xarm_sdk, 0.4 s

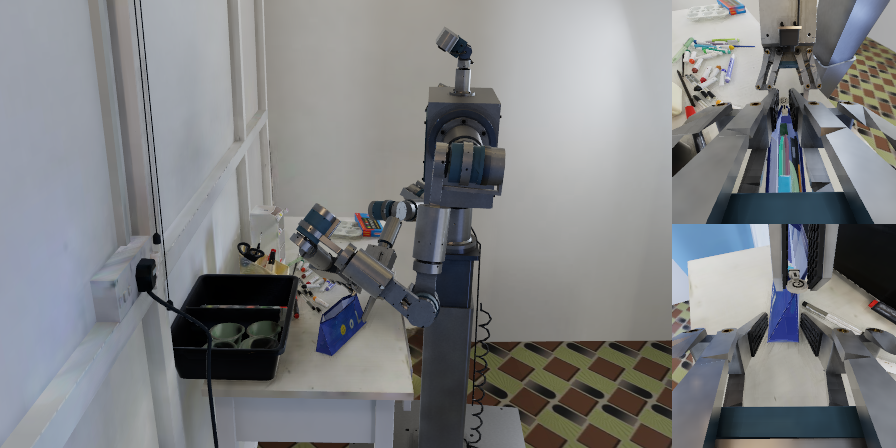R 258 222 28, 27 75 -60, 94 -34 -1, 45. L 261 209 102, -26 -73 -64, -94 34 0, 13. Camera 83 1828 880, 13 -93 -34, -99 -14 0
right.set_servo_cartesian([257.5, 222.1, 27.7, -179.4, -53.3, 69.3])
right.set_gripper_position(407)
left.set_servo_cartesian([261.5, 208.9, 101.8, -179.6, -50.5, -110.4])
left.set_gripper_position(118)

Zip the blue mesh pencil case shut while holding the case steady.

right.set_servo_cartesian([257.1, 222.5, 27.8, -179.2, -53.2, 69.1])
right.set_gripper_position(325)
left.set_servo_cartesian([269.5, 232.4, 102.7, -179.6, -50.3, -110.2])
left.set_gripper_position(0)
